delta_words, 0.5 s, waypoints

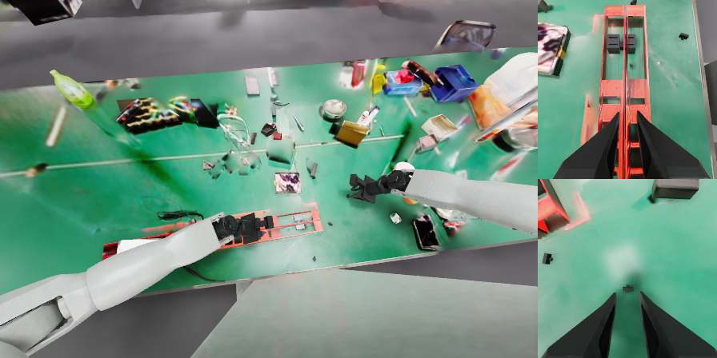R 378 800 285, -40 91 12, 30 1 95, 34. L -22 783 124, 56 82 9, 16 0 -99, 25. Base. Head -8 66. Camera 848, 0 91 41, 100 0 0

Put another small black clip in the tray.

R left 2 down 11 away 1 tipaway 0 open 1 L open 1 B500500500
